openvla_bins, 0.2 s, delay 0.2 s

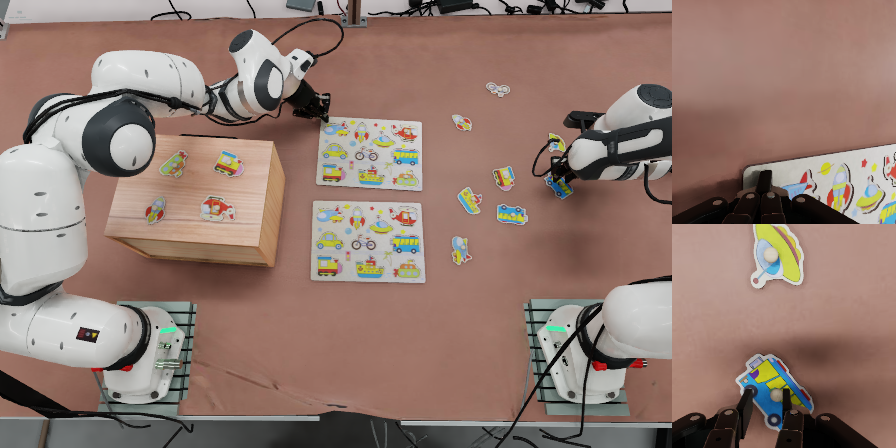R 613 -124 1089, 3 33 94, 99 11 -6, 29. L -31 -312 1180, 52 27 81, 85 -16 -50, 0. Camera 1041, -2 -31 -95

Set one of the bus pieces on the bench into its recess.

128 128 128 128 128 128 84 128 128 128 128 128 128 0
